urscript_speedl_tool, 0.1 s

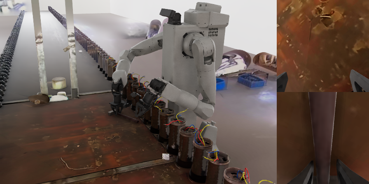R -151 849 1866, -1 100 0, -67 0 -74, 34. L 1 707 1538, -51 84 -19, 26 36 90, 89. Camera 864, 0 34 94, 100 0 0

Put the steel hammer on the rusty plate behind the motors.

speedl(in_tool([-0.001, 0.005, -0.007, 0.00, 0.00, 0.00]), a=5) # right
rq_move(154) # right
speedl(in_tool([0.000, 0.000, 0.000, 0.00, 0.00, 0.00]), a=5) # left
rq_move(2) # left
